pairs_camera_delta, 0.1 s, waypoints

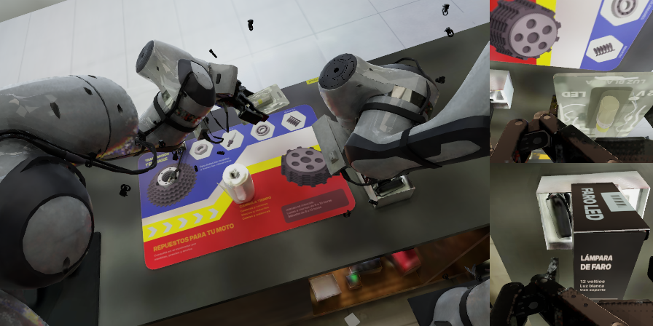R 331 -22 806, 53 37 76, -21 -82 54, 87. L 38 -147 896, 67 17 72, -39 -75 53, 82. Camera 876, -19 -50 -84

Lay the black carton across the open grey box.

R: position x=-5 y=-16 z=-26 rotation rx=-0.6 ry=-0.5 rz=-0.7 grip=+1 | L: position x=+0 y=+1 z=+1 rotation rx=+0.0 ry=-0.1 rz=+0.0 grip=-1
